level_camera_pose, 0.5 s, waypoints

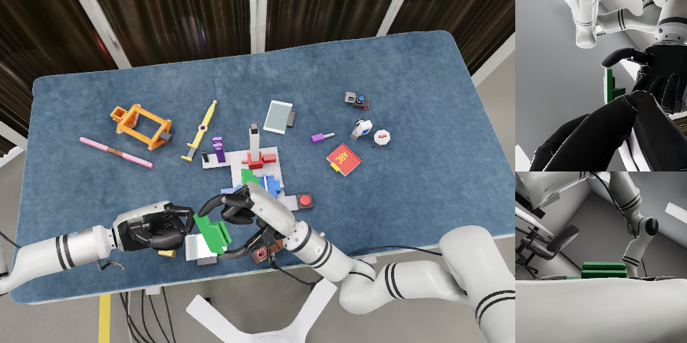R -69 525 93, -75 -28 -60, -34 -61 71, 71, tips -23 85 123, -35 142 137, -30 86 77, -42 86 60, -61 81 54. L -120 551 98, 78 -60 -20, 54 47 70, 12, tips 8 95 106, 32 110 138, 31 83 84, 45 84 67, 61 81 58. Camera 760, 0 93 36, 100 0 0
R483631273425472440466439571071t500500500i500500500m500500500r500500500l500500500 L470638275578440480554547570012t500500500i500500500m500500500r500500500l500500500

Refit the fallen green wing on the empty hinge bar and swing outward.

R482630272426471439467437570024 L470638274577440480555547569019
